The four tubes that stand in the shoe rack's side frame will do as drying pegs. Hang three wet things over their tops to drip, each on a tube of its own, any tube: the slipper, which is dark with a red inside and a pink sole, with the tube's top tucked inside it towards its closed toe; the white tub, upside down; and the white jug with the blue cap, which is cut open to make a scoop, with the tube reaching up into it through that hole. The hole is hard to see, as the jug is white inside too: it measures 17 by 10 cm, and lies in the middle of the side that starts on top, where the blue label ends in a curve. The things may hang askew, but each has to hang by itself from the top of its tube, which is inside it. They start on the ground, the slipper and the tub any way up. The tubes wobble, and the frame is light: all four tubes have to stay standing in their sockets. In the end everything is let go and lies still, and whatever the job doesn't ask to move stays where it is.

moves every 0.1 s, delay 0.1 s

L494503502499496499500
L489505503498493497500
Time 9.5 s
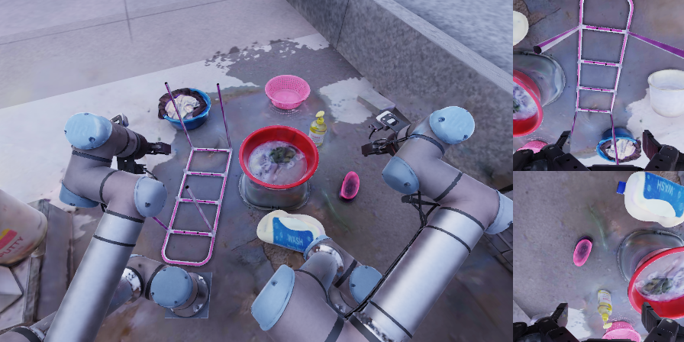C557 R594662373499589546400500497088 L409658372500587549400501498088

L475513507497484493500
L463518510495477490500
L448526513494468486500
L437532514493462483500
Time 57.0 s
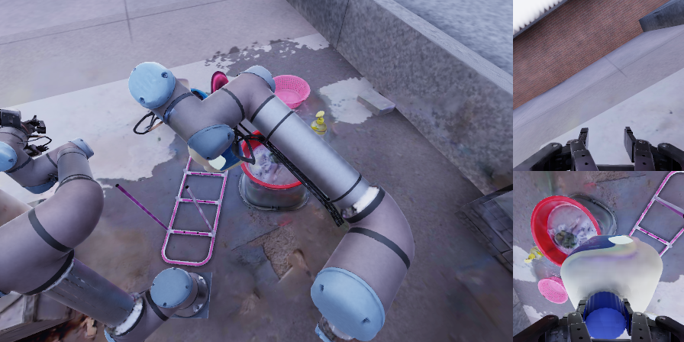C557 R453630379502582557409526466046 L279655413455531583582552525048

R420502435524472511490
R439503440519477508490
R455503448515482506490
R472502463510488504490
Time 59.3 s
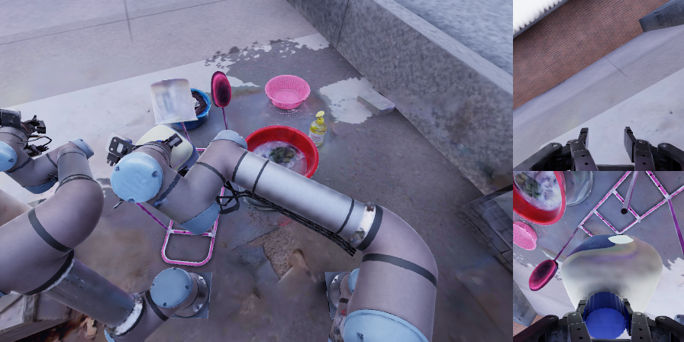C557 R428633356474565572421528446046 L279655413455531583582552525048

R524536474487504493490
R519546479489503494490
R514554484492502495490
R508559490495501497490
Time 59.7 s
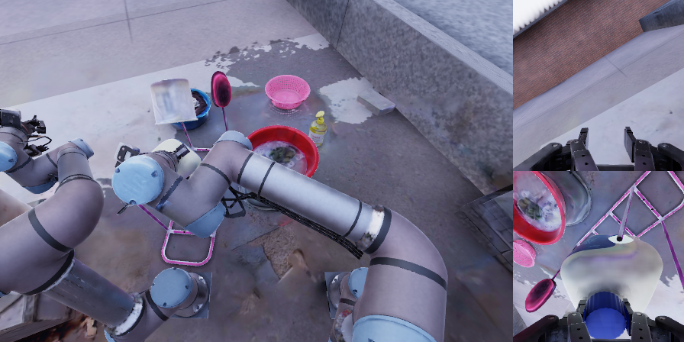C557 R434640351480573565420526446046 L279655413455531583582552525048

R504563494497501498490
R501561497
R500559498
R499551499
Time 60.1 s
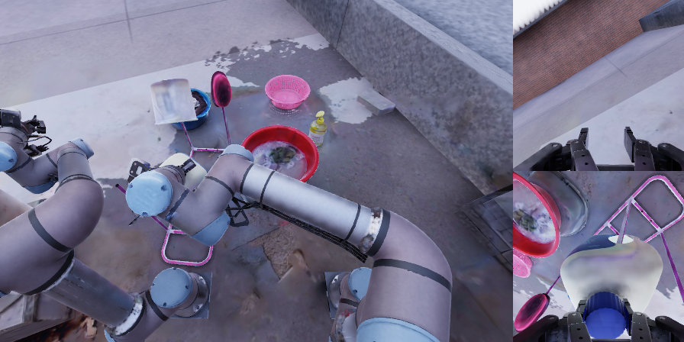C557 R435655349482575563420526445046 L279655413455531583582552525048

R499544499
R499534500
R499525500
R500517500
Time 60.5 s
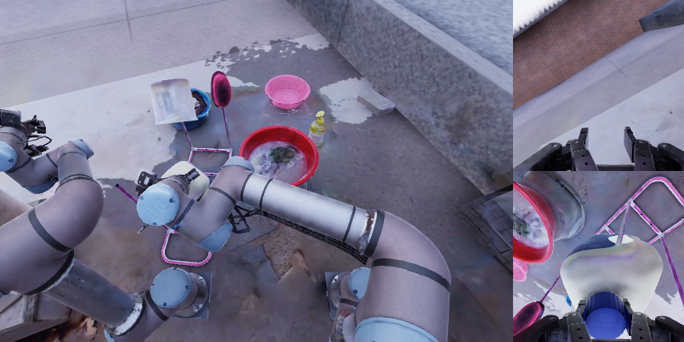C557 R435664349482576563420526446046 L279655413455531583582552525048

R500511500
R500507500
R500504500
R499503500
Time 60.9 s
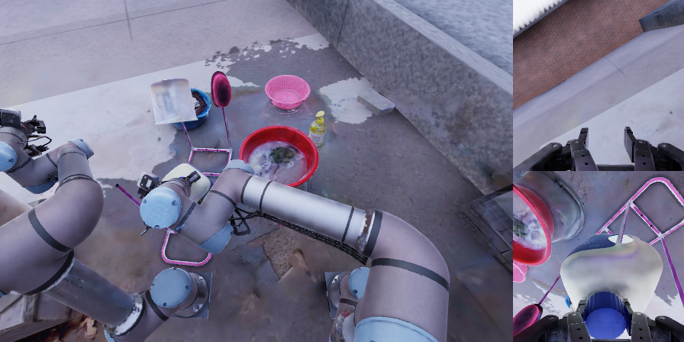C557 R435668349482576563420526446046 L279655413455531583582552525048

R499502500
hold
hold
hold
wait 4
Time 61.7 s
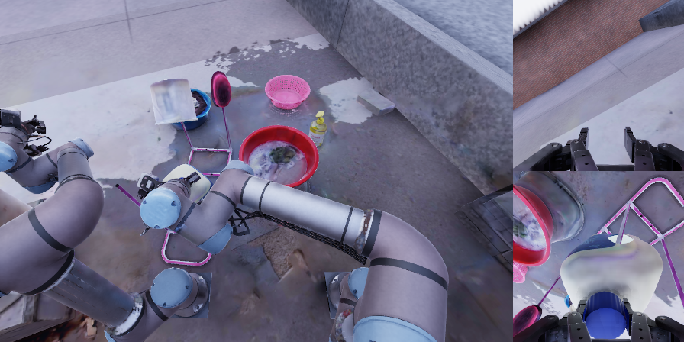C557 R435669349482576563420526446046 L279655413455531583582552525048

hold
R500500500500500500529
R501501500500500500529
R501501500500500500529
R501501500500500500529
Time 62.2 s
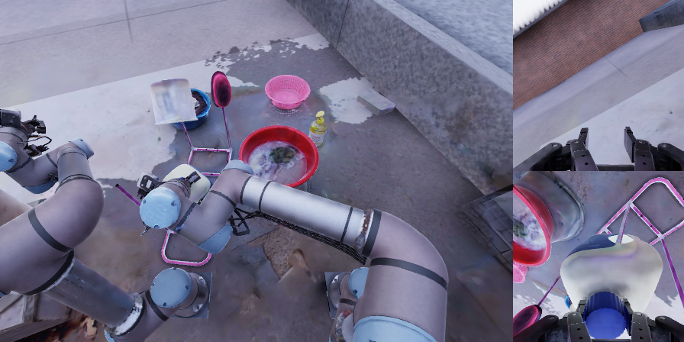C557 R435669349482576563420526446049 L279655413455531583582552525048

R500501500500500500523
R501501500500500500508
hold
hold
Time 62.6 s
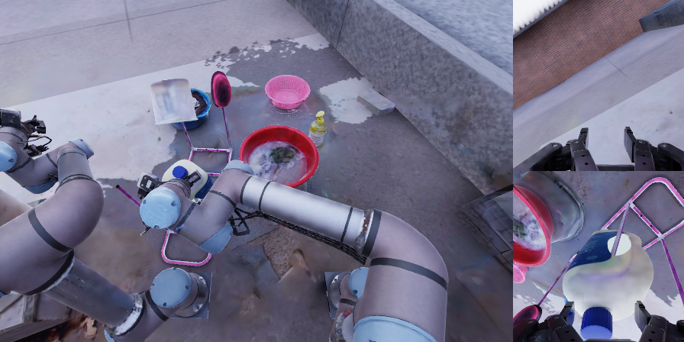C557 R435669349482576563420526446075 L279655413455531583582552525048

R502497497
R502492494
R505482486
R507474479
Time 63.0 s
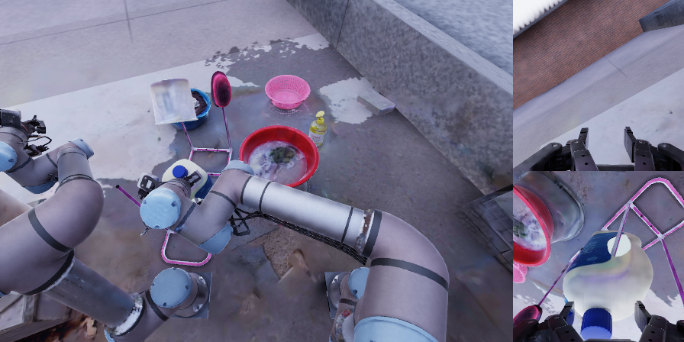C557 R435669348482576563420526446075 L279655413455531583582552525048

R511465470
R515461463
R519464458
R522468456
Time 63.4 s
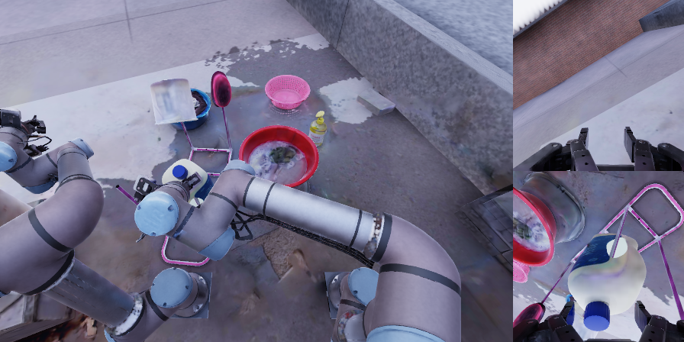C557 R437661342482576563420526446075 L279655413455531583582552525048

R521477461
R519484467
R514490477
R509496485
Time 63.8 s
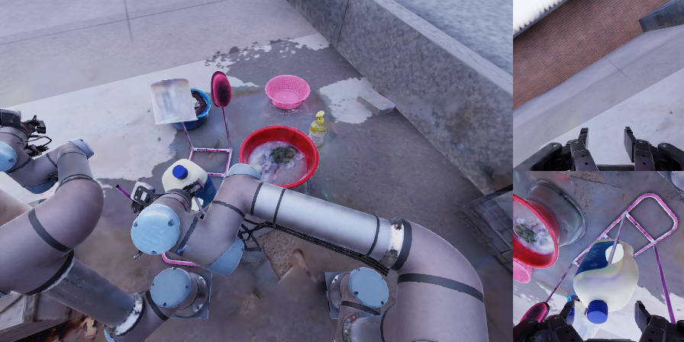C557 R442655332482576563420526446075 L279655413455531583582552525048

R505498492
R503499496
R502500498
hold
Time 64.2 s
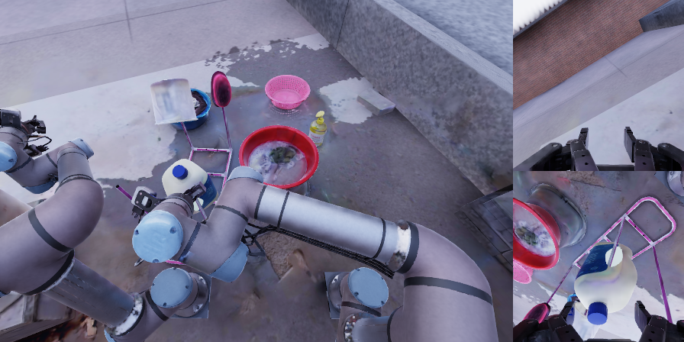C557 R443654330482576563420526446075 L279655413455531583582552525048

hold
hold
hold
hold
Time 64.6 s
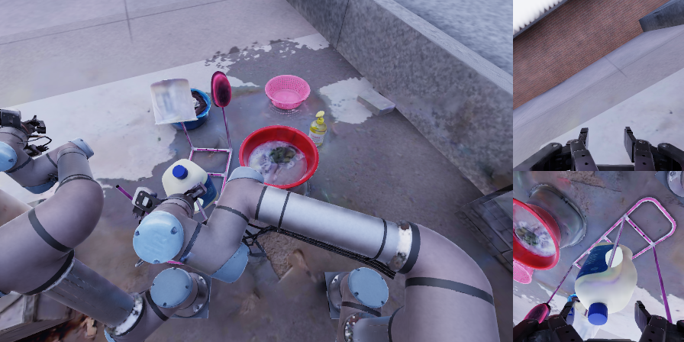C557 R444654329482576563420526446075 L279655413455531583582552525048

hold
hold
hold
hold
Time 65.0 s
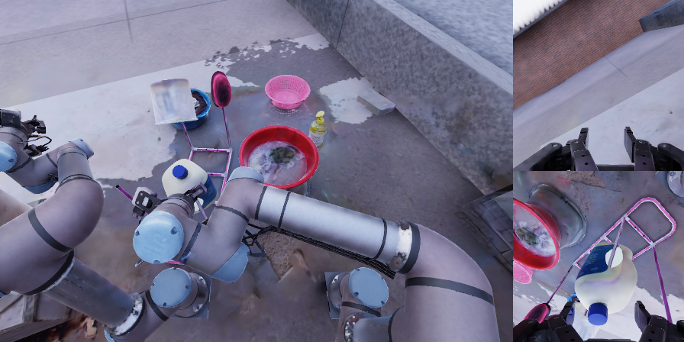C557 R444654329482576563420526446075 L279655413455531583582552525048

hold
hold
hold
hold
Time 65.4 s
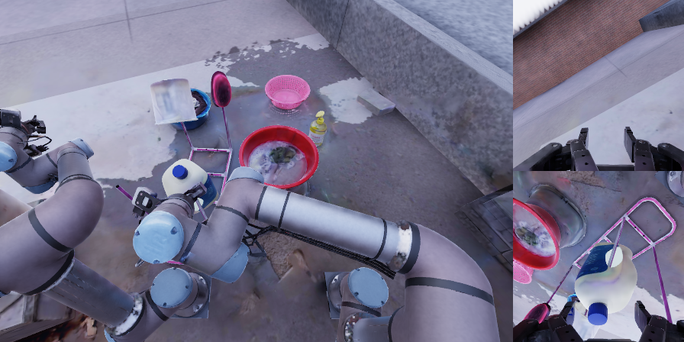C557 R444654329482576563420526446075 L279655413455531583582552525048

done
